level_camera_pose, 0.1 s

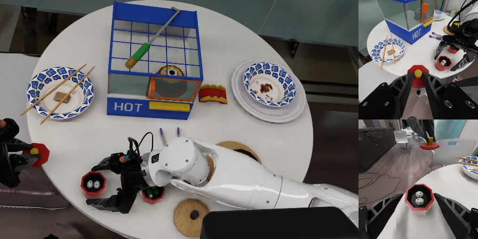R -53 813 307, -84 55 2, 3 0 100, 69. L -183 731 341, 50 72 48, 69 1 -72, 16. Camera 856, 16 83 53, 98 -19 0
R487703327416555502503500600069 L454683335550572548569501428016

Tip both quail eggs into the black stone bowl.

R487703327416555502503500600030 L454683335550572548569500428000
